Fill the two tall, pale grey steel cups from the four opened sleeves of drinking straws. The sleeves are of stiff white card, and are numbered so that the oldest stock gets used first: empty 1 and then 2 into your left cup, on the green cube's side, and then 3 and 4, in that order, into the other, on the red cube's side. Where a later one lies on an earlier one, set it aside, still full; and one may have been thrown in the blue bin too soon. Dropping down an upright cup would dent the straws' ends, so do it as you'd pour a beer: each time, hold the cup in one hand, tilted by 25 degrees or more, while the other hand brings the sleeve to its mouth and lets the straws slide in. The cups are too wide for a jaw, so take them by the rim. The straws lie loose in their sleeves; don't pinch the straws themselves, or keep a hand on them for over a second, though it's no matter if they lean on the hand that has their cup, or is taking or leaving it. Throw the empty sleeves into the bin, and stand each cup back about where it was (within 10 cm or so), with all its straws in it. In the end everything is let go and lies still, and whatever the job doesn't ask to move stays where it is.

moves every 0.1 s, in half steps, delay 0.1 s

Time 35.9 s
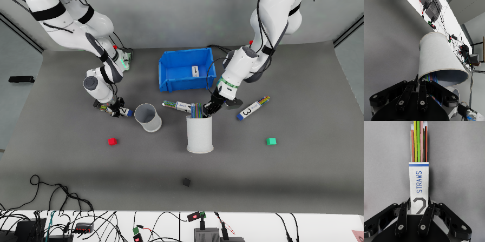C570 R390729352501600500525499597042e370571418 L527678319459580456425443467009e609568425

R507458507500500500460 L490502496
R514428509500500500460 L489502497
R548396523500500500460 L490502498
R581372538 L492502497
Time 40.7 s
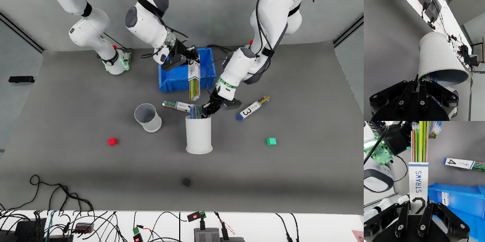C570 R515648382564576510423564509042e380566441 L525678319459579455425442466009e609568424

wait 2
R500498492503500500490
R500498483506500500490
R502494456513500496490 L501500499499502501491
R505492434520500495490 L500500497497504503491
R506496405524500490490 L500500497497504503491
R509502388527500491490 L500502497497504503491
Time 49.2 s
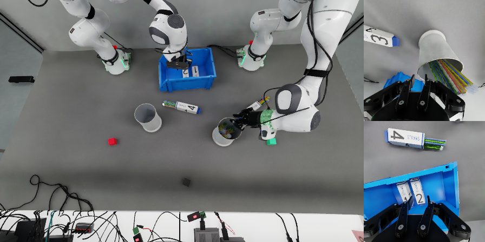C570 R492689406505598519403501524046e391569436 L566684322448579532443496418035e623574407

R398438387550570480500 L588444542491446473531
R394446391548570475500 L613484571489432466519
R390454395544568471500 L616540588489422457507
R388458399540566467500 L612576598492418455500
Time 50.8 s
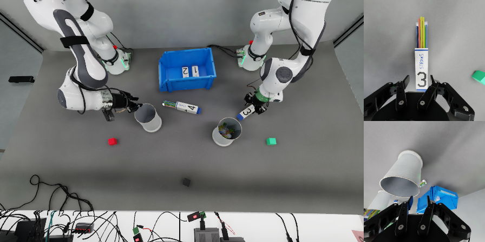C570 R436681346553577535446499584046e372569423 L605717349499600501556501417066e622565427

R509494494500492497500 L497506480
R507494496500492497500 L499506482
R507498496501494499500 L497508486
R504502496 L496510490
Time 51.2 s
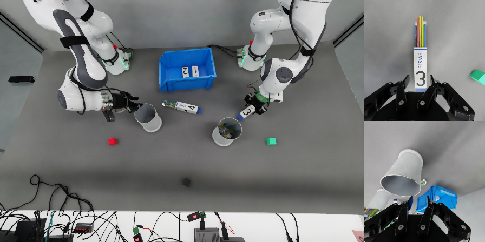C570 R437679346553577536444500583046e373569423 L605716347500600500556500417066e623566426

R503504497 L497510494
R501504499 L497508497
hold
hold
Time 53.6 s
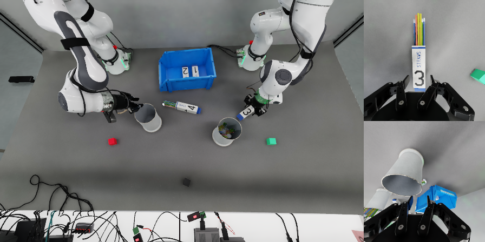C570 R437680345553576537443500582046e373569422 L604718346500600500556500417066e623566424

R499502501
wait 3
R500508500 L497508500
R499518499 L497518500
R497544497 L496542501
R497568494 L494566500
R500574489 L492576497
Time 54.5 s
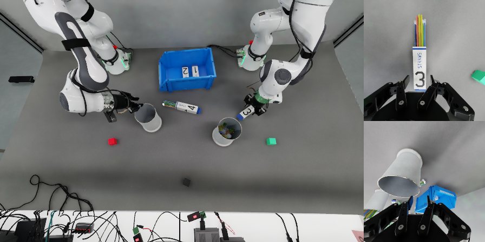C570 R436682347552577538443498582046e374570421 L605719348501600500556499417066e623567423

R503574486 L490582493
R510556482 L490568490
R513538479 L493550487
R516524479497502494500 L495532483
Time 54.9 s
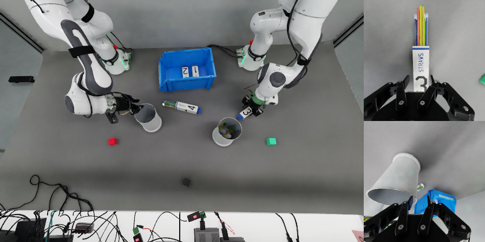C570 R435690348550577538442497582046e375571419 L604727349500600501556500417066e624569417

R519514479496502493500 L496520479
R519512479496502493500 L495516477499500501460
R516512482497502494500 L496516482500500500460
R512512486500500497460 L495508489500500500460
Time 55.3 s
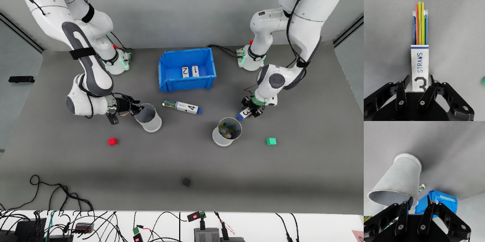C570 R436691346552577537443500582046e375571418 L604728348500600500556500417050e624570415

R507506490501500499460 L496498493501500501460
R506500492501500499460 L484466501500502500460
R503496494501500499472 L474436505500506500460
R499490499501500499489 L433410517496520499460
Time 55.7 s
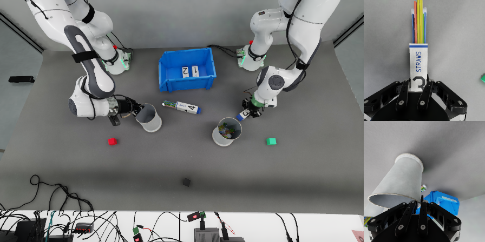C570 R437692345553577537443500582009e376572416 L601726345500600499555499417042e622569417

R496486501501500499491 L399386528492532497490
R496464501500500500491 L368382542487548496490
R497442500496500501491 L355386554483558494490
R499410484482498507491 L353398564479566495490
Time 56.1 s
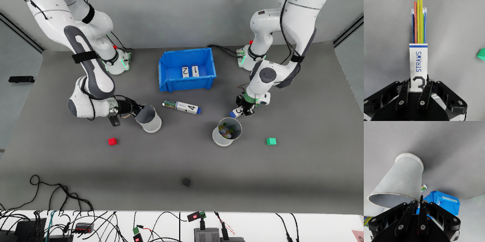C570 R437692344553577536443500582009e376572417 L583714346500600493539494408042e619566425

R498382475470498512491 L359410570477570497490
R501370460453496521491 L369420574476576498490
R506370449442496523491 L373422573475578500490
R523390447433494523491 L374422572473582504490
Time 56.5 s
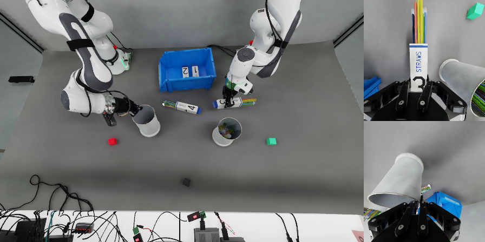C570 R439676334546587519440515578009e374569424 L553701356494598481497481402042e615564439

R536414448430492520491 L374422572472584505490
R547450457430490515491 L377422572472584511490
R556476463431488512491 L379420573472586511490
R560500470432484510491 L382418573473586515490
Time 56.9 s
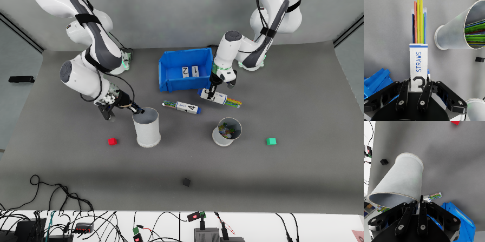C570 R448669324541591493436535568009e374567430 L532692365479595475463469413042e614563445

R565512473431478509491 L383416572474584517490
R568528476433476506491 L382410565477582519490
R573542474435474505491 L376406562481582521490
R558540480452480502491 L370398556484580524490
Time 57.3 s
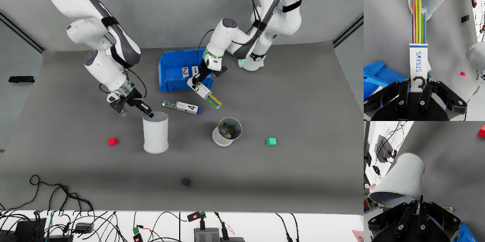C570 R459674320541585467429552547009e378568429 L511681375460589478434455439042e615563448

R543532484466486502491 L363394552487578524490
R523508486479492501491 L361396535491574522490
R509484486486496500491 L354396519495572521490
R504468487490498498491 L363412474498564521490
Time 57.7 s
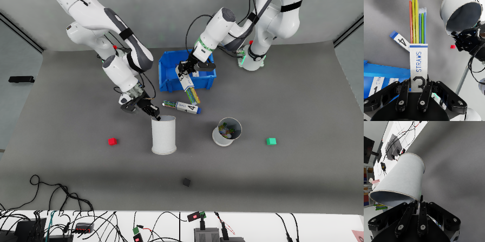C570 R464683320542582461425556537009e384570424 L492665383444582491423444470042e614563446

R503460489492498497491 L374428439501560521490
R504460490492498497491 L406460426503544517490
R503464492492498497491 L435482430503532514490
R501468496494498497491 L458492457501520510490
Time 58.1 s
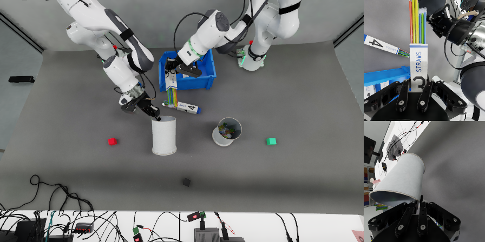C570 R465681318542581459426557535009e384571424 L478658373438579505421439488042e607565438

R500476503 L475490485503514509490
R497484506 L483482505503510509490
R497492508 L490476513503508509490
R496500510 L496474513501506507490
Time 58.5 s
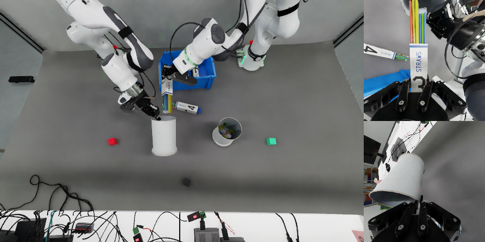C570 R465678317544579457426559533009e383570425 L475660370438578507421439490042e603567433

R494506508 L496476513501506507490
R494508508 L498480510501506507490
R496506507 L503484509500504506490
R497502506 L506488506
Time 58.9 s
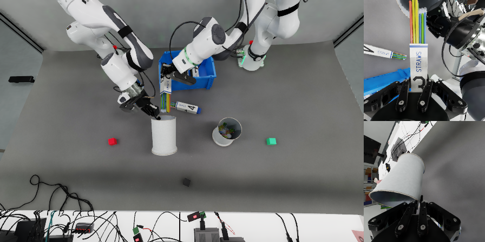C570 R465678318543580458426558534009e383570425 L474658371436576510423437492042e603567433

L507492504
L507498504
L507502504
L507506504
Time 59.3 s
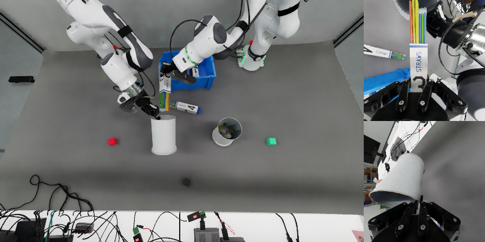C570 R465678318543580458426558534009e383570425 L474656371435576510424436492042e604567434

L507508504
L506506503
L503502500
hold
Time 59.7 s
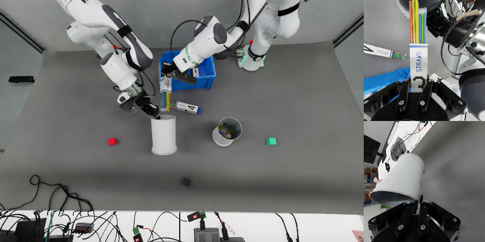C570 R465678318543580458426558534009e383570426 L475657372436576510423436492042e604567434

hold
hold
hold
hold
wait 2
